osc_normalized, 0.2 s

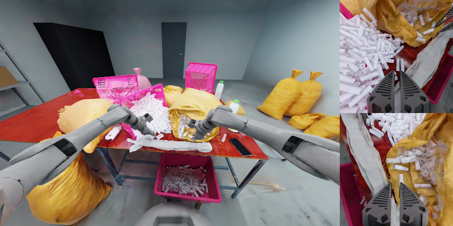R 610 -158 58, 44 14 -89, 82 -47 33, 27. L 648 152 57, 38 -38 -84, -79 -61 -7, 18. Base. Camera 46 24 659, 83 0 -55, 0 -100 0

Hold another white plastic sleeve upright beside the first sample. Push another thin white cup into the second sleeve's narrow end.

[0.078, 0.025, -0.009, -0.113, 0.200, -0.001, 0.56, 0.000, 0.000, 0.000, 0.000, 0.000, 0.000, 0.68, 0.000, 0.000, 0.000]
